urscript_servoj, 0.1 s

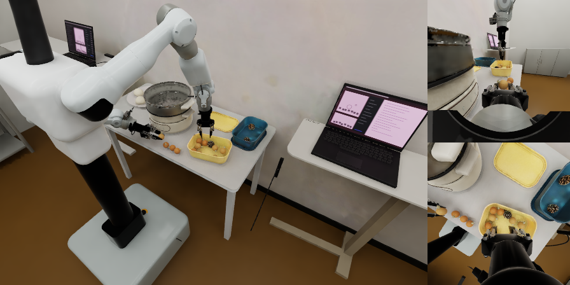R joints 58 69 -144 90 124 -28 -13, 477 -283 116, 0 1 -100, 58 -81 -1, 44. L joints 60 -55 7 -92 -15 -4 32, 372 -35 69, 35 -89 -30, -93 -37 0, 36. Camera -252 -836 913, 61 42 -68, 57 -82 0
servoj([1.0175, 1.2051, -2.5179, 1.5731, 2.1682, -0.4933, -0.2355]) # right
rq_move(129) # right
servoj([1.0558, -0.9639, 0.1279, -1.6039, -0.2540, -0.0670, 0.5620]) # left
rq_move(153) # left

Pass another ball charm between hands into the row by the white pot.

servoj([0.9789, 1.1876, -2.5548, 1.4787, 2.1014, -0.4831, -0.3183]) # right
rq_move(128) # right
servoj([1.0474, -0.9552, 0.1299, -1.5503, -0.2602, -0.1125, 0.5960]) # left
rq_move(186) # left
